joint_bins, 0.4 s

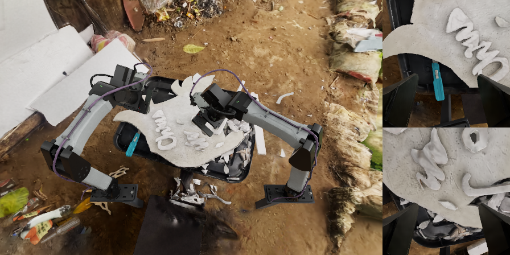R joints 54 109 106 -57 -2 -2, 258 -37 194, 27 42 -87, 84 -55 -1, 86. L joints -21 89 88 -58 -1 -1, 334 272 218, 49 -17 -86, -35 -94 -1, 85. Camera -150 19 961, 46 3 -89, 1 -100 -2

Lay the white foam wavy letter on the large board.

128 128 128 128 128 128 255 128 128 128 128 128 128 251
